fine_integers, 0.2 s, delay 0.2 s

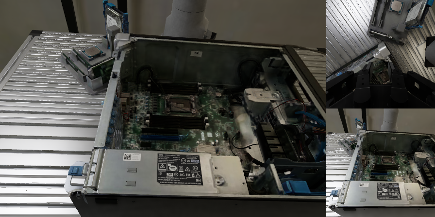R 319 -54 318, -2 0 -100, -100 7 2, 30. Camera 722 256 465, -64 -27 -72, -46 88 8
31934,-5418,31763,21294,-22916,-297,2954

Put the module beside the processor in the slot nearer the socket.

30572,-10737,28537,20379,-23450,152,2954
